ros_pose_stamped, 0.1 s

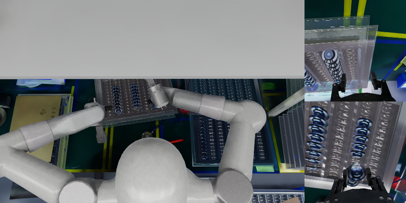R 441 -6 108, 29 5 -96, 39 -92 7, 38. L 395 255 125, 40 5 -91, -13 99 0, 52. Camera 36 4 1222, 33 0 -94, -1 -100 -1
right_pose: {position: {x: 0.4409, y: -0.0058, z: 0.1081}, orientation: {x: 0.968, y: 0.202, z: 0.149, w: 0.007}}
right_gripper: {position: 0.0385}
left_pose: {position: {x: 0.3954, y: 0.2548, z: 0.1253}, orientation: {x: -0.066, y: 0.976, z: 0.013, w: 0.207}}
left_gripper: {position: 0.0517}

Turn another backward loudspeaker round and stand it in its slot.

right_pose: {position: {x: 0.4447, y: -0.0060, z: 0.1120}, orientation: {x: 0.897, y: 0.415, z: 0.147, w: 0.041}}
right_gripper: {position: 0.0238}
left_pose: {position: {x: 0.3952, y: 0.2546, z: 0.1252}, orientation: {x: -0.066, y: 0.976, z: 0.014, w: 0.206}}
left_gripper: {position: 0.0521}
